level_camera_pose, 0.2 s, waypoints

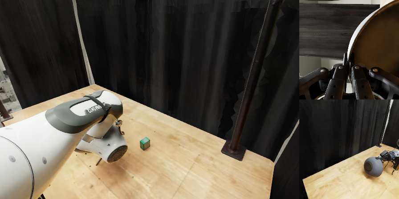R -286 328 594, -54 -8 84, -5 100 7, 5. Camera 489, -1 49 87, 100 2 0
R429582398446492584495600507005

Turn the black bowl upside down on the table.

R428583398443490582494599509000
